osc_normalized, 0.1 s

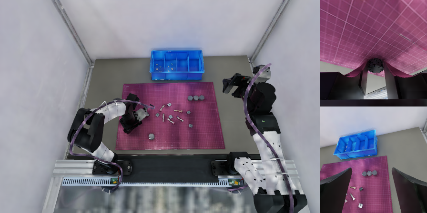R 311 -282 323, 98 7 -17, 2 -96 -28, 84. L 213 247 15, -1 0 -100, -84 -55 1, 30. Camera -156 14 957, 48 4 -88, 1 -100 -4

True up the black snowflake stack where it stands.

[0.000, 0.000, 0.000, 0.000, 0.000, 0.000, -1.00, -0.003, -0.002, 0.000, 0.000, 0.000, 0.000, 0.30]
